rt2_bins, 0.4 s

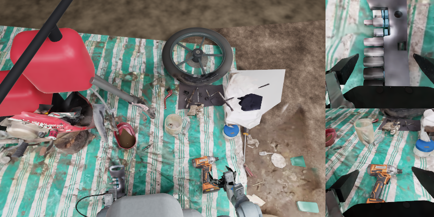R 295 -331 220, 78 20 -60, 24 -97 -2, 101. L 230 243 39, 44 4 -90, 4 -100 -2, 101. Camera 58 -44 1485, 44 -2 -90, -8 -100 -2

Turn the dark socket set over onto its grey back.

0 128 128 128 128 128 128 0 127 127 122 128 128 129 0
